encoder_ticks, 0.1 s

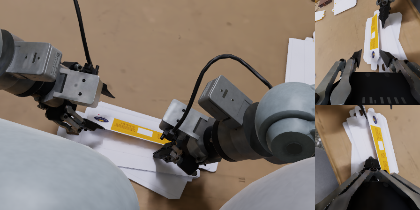R joints 16 67 -98 99 83 -20 19, 350 65 17, 18 44 -88, 93 -36 1, 0. L joints 17 -28 52 -90 -12 -11 30, 401 160 47, 19 -65 -74, -94 11 -34, 53. Camera -50 191 844, 51 -12 -85, 7 -98 18
2228,2811,934,3179,2991,1822,2268,0,2237,1733,2645,1020,1912,1922,2392,53

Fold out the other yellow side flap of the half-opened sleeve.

2224,2813,930,3175,2993,1819,2265,0,2234,1716,2647,1044,1911,1918,2402,52
